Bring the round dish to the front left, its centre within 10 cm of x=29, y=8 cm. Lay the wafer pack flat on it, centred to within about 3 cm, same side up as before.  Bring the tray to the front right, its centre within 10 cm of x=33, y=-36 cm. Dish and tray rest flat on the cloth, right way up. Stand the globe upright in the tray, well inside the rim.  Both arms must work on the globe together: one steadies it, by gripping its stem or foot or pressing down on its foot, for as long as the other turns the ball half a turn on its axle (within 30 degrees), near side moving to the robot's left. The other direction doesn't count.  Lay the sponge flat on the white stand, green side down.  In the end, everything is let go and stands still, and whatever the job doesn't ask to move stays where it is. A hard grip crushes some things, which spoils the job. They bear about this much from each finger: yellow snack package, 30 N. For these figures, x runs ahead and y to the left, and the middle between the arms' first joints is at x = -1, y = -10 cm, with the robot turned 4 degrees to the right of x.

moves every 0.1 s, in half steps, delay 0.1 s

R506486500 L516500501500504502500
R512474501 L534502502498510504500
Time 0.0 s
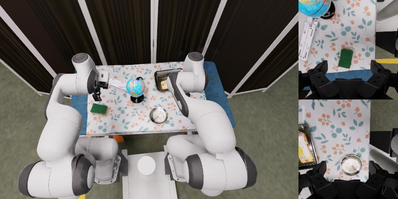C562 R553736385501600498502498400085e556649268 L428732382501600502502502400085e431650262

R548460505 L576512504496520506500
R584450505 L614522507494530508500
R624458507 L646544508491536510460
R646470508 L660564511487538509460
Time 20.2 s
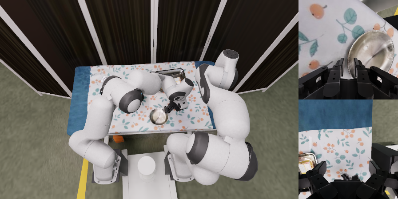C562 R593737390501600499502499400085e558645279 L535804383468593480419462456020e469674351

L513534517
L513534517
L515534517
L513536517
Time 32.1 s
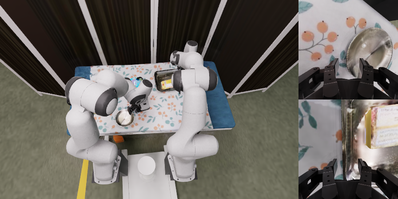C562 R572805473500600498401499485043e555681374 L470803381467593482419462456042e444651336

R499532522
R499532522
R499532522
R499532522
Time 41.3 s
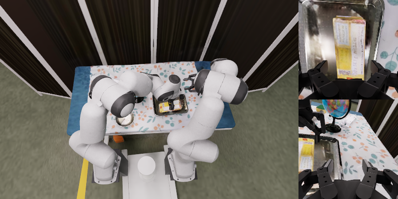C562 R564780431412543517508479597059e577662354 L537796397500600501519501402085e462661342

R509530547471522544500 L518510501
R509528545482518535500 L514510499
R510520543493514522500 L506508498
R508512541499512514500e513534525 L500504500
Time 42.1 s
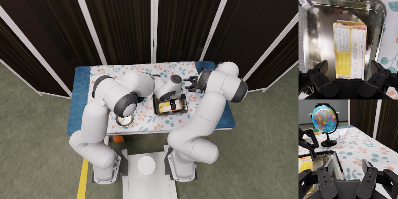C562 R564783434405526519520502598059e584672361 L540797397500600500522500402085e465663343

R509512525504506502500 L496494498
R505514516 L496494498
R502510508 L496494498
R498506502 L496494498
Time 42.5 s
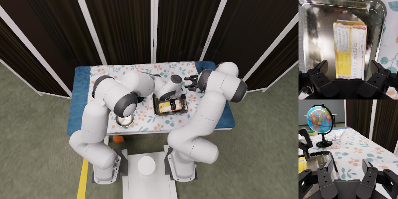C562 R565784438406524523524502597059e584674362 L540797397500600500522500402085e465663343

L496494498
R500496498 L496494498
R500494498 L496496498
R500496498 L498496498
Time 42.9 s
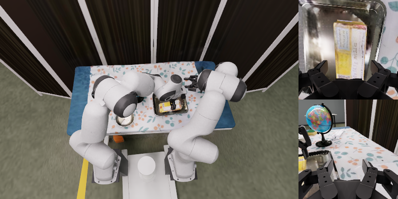C562 R565785438406524522523501597059e584675363 L540797397500600500522500402085e464663342

R500496496 L496498496
R500496496 L496500496
R498496496 L496502496
R498496498 L498502496
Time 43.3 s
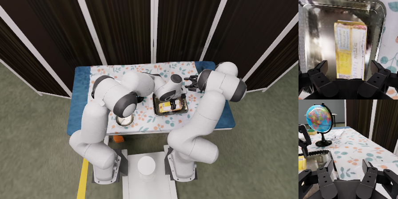C562 R565785438406524522523500597059e584675363 L540797397500600500522500402085e464663342

R498496498 L498502496
R498496498 L498502496
R498496498
R498496498
R498496498
R498496496
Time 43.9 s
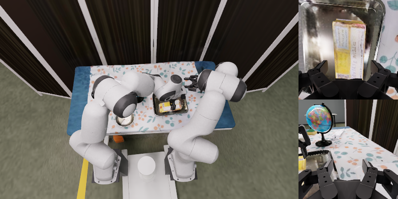C562 R566785438406524523523500597059e584675363 L539797396499600500522500402085e464663342

R498498496
R498498496
hold
hold
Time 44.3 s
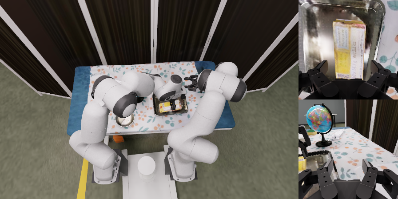C562 R565784438406524523523500597059e584675363 L539797397500600500522500402085e464662342

hold
hold
hold
L508514504
L512526509
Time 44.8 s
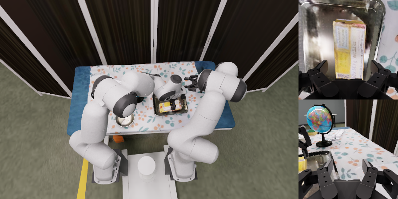C562 R565784438406524523523500597059e584674363 L539797397500600500522500402085e464663342

L512540509
L512552509
L510558509
L509560511
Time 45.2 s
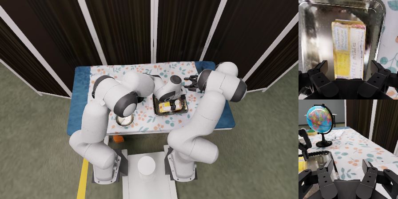C562 R565784438406524523523500597059e584674363 L540799396501600499522499402085e465663343

L505548510
L502534508
L503522510
L505516510
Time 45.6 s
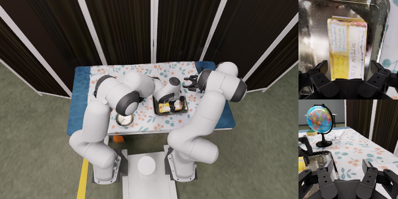C562 R565784438406524523523500597059e584674363 L539804396501600498523498403085e466666345

L505514510
L505514510
L505514510
L505514510
L506514508
L508510508
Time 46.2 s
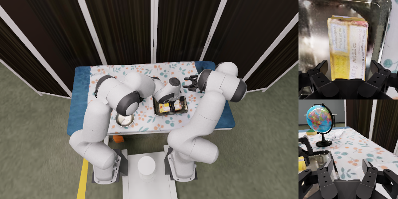C562 R565784438406524523524500597059e584674363 L539805396500600499521499402085e467666345

L508506508
L508502508
L504500506
hold
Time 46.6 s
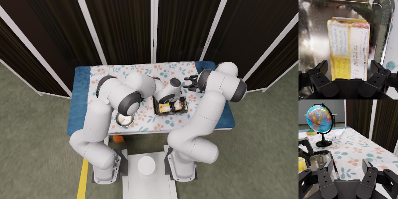C562 R565785438406524523524500597059e584674363 L540806397500600500521500402085e467667346

hold
L496498498
L496498498
L496498498
L496498498
L496498498
L496498498
L496498498
L496498498
L498498498
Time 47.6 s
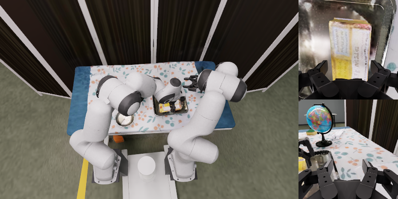C562 R565785438406524523524500597059e584674363 L540806397500600500522500402085e468668346

L498496498
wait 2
L500496498500498500481
L500496498500498500481
L500496498500498500482
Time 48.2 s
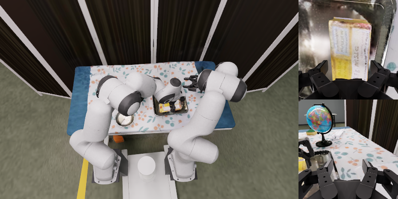C562 R565785438406524523523500597059e584674363 L540806397500600500522500402077e468668346

L500498498
L500478498
L500456498
L500434498
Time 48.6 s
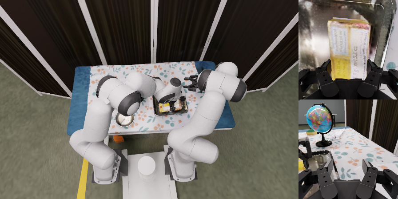C562 R565785438406524523523500597059e584674363 L540805397499600500523500403066e467666345

L500416498
L500430496
L498452494
L496476492
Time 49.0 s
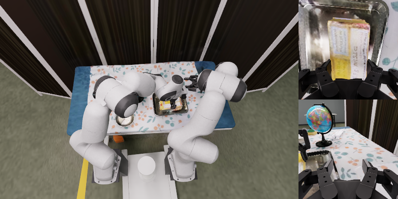C562 R565785438406524523523500597059e584674363 L541795398498600502522503402066e465663342

L497494488494498496500
L495500488494500496500
L496500492
L498496498
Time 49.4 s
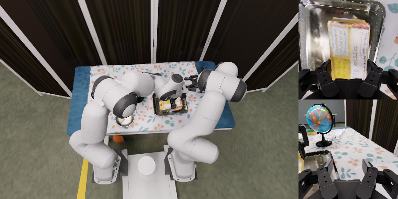C562 R565785438406524523523500597059e584674363 L540795397499600499523499403066e464662341

L502494502
L504494502
L506496502
L504498500
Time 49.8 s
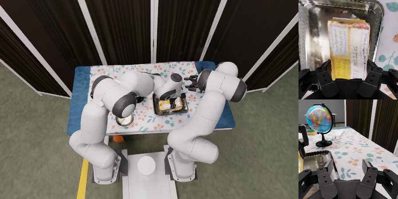C562 R565785438406524523523500597059e584674363 L540794397500600499522499403066e464662341

hold
hold
hold
hold
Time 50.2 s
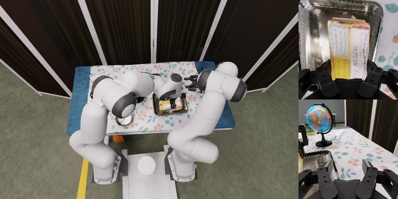C562 R565784438406524523523500597059e584674363 L540794397500600500522499403066e463661341

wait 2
L490498491
L479492481500502502500
R488490493500502500500 L449486455500506502500
R475480487500504500500 L420478433498508502500
R436474466500510500500 L388476419498510500500
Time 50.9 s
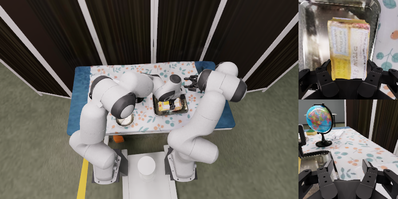C562 R565784438406524523523500597059e583674362 L537794394500600499521499402066e462659339

R397468446500516500500 L367476412498512502500
R362476428500524500500 L353478417498512502500
R341486415502526498500 L348480423500512502500
R333502406504526498500 L348482433500514500500
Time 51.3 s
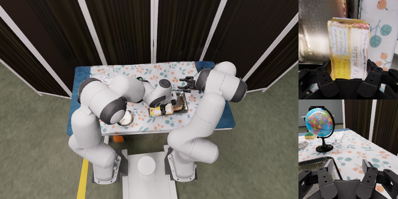C562 R552782433407523527528502596059e579668359 L520793382500600496515496401066e454651330

R335512402504526496500 L349484441500514500500
R341520407504528496500e422450461 L349486451500514502500
R347526411502528496500 L348488459500514502500
R351530417502526494500 L349490471500514502500
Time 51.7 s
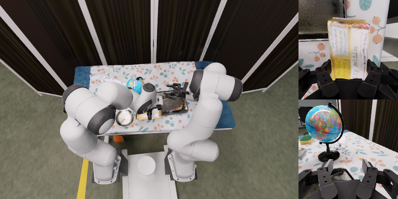C562 R527785421410522538539502592059e569660354 L497792373499600494508494401066e445645318

R352534423502526494500 L349492481502512500500
R367538438502524494500 L348496493502512500500
R381542453502522494500 L350500503500512500500
R417540473502518494500 L363514512500512500500
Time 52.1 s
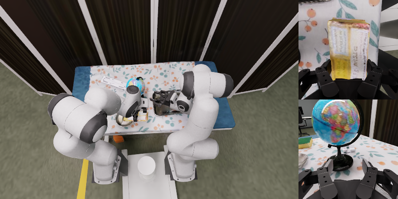C562 R503789411415522547549503587059e560659354 L474792370498600493502493400066e439642309

R445542489502514494500 L377528519500512500500
R478538499502512494500 L423540520500510502500
R500532504502510494500 L461550516500508504500
R508528506502508494500 L493554514498508504500
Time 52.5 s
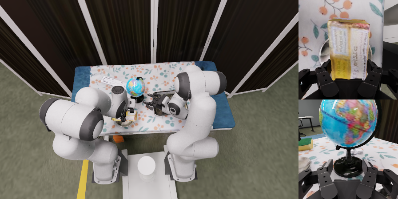C562 R493792407417523551553503585059e555660356 L455795372499600494498494400066e435642310

R510524509504508494500 L507556512498506502500
R509522511504508494500 L507546512496504502500
R509522511504508494500 L507534514
R506520506502506496500 L507522516
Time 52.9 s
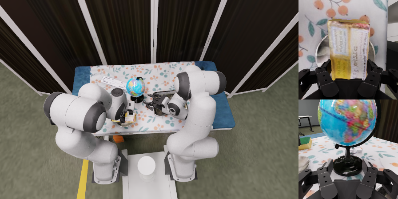C562 R493792408418523552554502584059e555660356 L455800371499600494497494400066e436643315

R502516502 L507514520
R500510502 L507510522
L507510522
R498496502 L505512518498502504519
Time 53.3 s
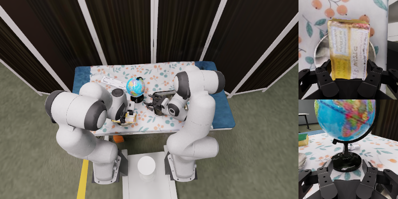C562 R494795408419525554556501583059e554662358 L455801371499600494496494400066e437643317

R498492502 L503512512498500502519
R500492500 L502510504498500502518
R500492500 L500506498498500502506
R500494498 L498502496
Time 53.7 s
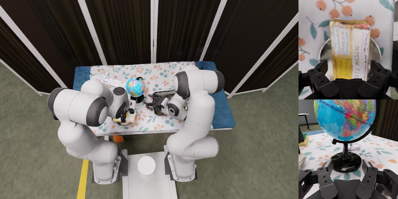C562 R494795408419524554556500583059e554662358 L456803374498600493495493400085e437644321

R500494498 L498498496
R500496498 L498496496
R502496498 L498494496
R502496498 L498494496
R502496498 L498494496
R502496498 L498494496
R502496498 L498494496
R502496498 L498494496
R502496498 L498494496
R500496498 L498494496
R500496498 L498494496
R500496498 L498496498
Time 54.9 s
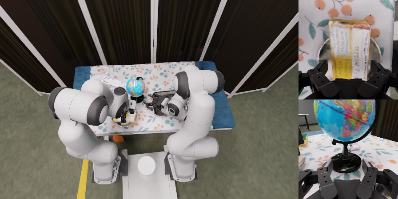C562 R494795408419524554556500583059e554662358 L456803373497600492496492400085e437645322

R500496498 L500496496
R500496498 L500498496
R500496498
hold
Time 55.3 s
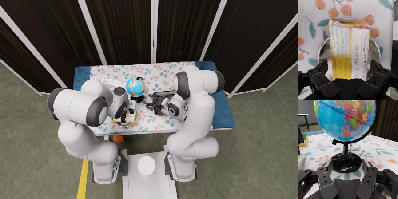C562 R494795408419524554556500583059e554662358 L455802373497600493496493400085e437644321

hold
hold
hold
hold
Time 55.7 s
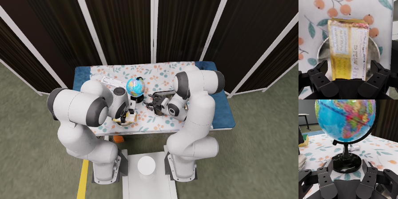C562 R494795408419524554556500583059e554661358 L455802373497600493496493400085e437644320

hold
R479508509 L502492500
R461516518 L502484500
R440522529 L502460500
R428530536 L502436500
R423542544 L504420500
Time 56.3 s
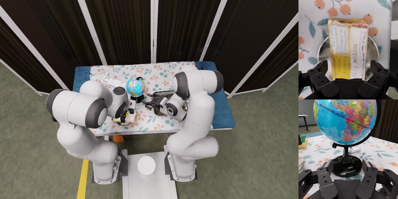C562 R489793410420522555557500582059e552662358 L455800373496600492496492400085e436643315

R425552546 L506410500
R431556546 L508410500
R437556544 L508412496500502494500
R446554541 L508440494500502492500
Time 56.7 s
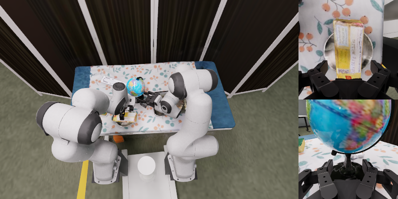C562 R480795415419522555556500583059e548665361 L454787374494600493497492400085e433641302

R452552537 L510464497500502492500
R464546528 L516476501500494492500
R477540519 L520478505498484492500
R485536513 L535452520496464492500
